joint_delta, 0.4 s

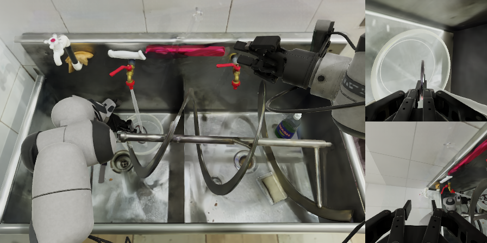R joints -22 -27 3 -146 85 110 -37, 505 -143 782, 56 79 -26, 0 -31 -95, 45. L joints 11 82 4 -68 -54 125 54, 628 236 99, 1 -63 -78, -1 -78 63, 8. Camera 73 3 1250, 47 -1 -88, -1 -100 0

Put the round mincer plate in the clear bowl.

R500500500500500500500499 L505552493585508459469492
